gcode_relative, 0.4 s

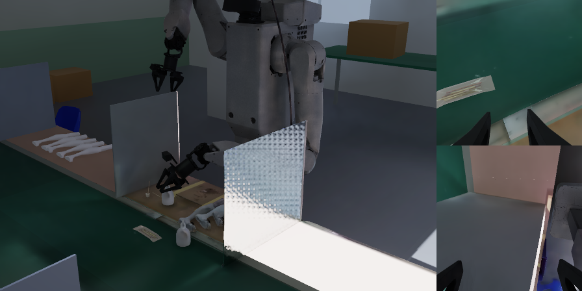R 277 -316 383, 31 0 -95, -95 1 -31, 89. L 576 -31 109, 79 -33 -52, -40 -91 -3, 35. Camera 1650 1199 868, -71 -62 -34, -66 75 0

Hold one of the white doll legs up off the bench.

T2 G91 G1 X-23.4 Y65.0 Z-33.2 A1.0 B6.5 C15.0 S35.6
